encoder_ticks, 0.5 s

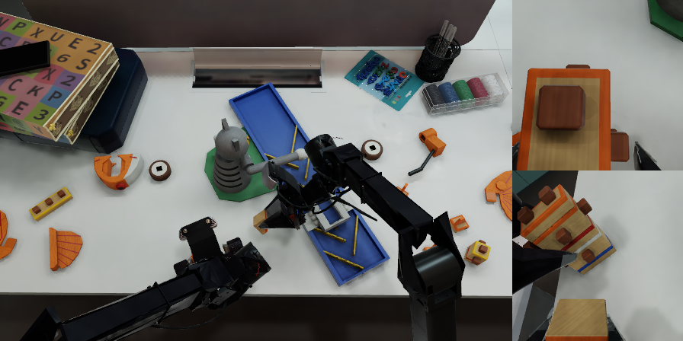R joints 23 124 96 -56 -63 -49, 333 1 97, -32 84 -45, 84 4 -54, 31. L joints -54 92 58 -43 -39 -73, 266 120 68, 57 25 -78, 40 -91 0, 68. Camera 5 1 938, 47 2 -88, 0 -100 -2
2309,3463,3141,1408,1335,1491,31,1433,3098,2703,1553,1599,1216,68

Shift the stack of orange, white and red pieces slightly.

2309,3463,3141,1408,1335,1491,0,1445,3101,2717,1522,1685,1210,68
